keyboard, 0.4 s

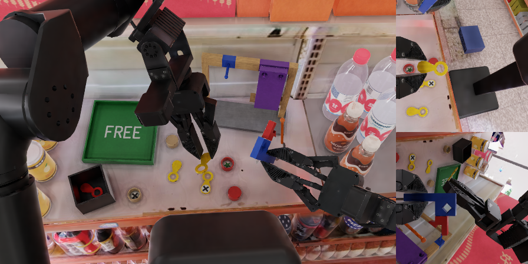R 111 672 313, -78 25 57, 41 -48 78, 14. L -11 690 344, 26 89 -37, -94 33 12, 21. Camera 852, -3 87 49, 100 4 0

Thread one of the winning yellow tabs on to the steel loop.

R> x14 L> d30 r45 w22 k16 q23 j6 x13
